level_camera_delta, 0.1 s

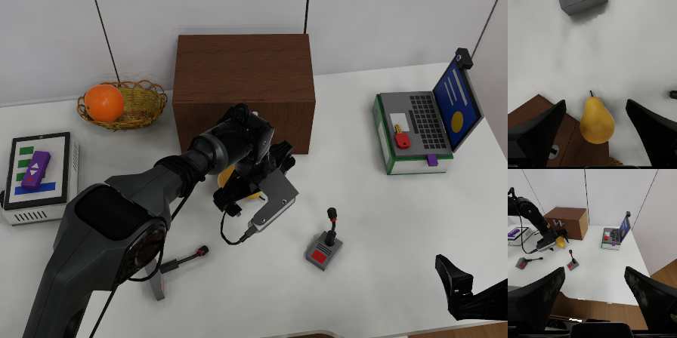R 286 606 280, -22 49 84, 97 3 23, 100. L 7 814 504, 8 98 16, -75 16 -65, 100. Camera 869, 0 83 56, 100 0 0

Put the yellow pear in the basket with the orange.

L479509522499498500500
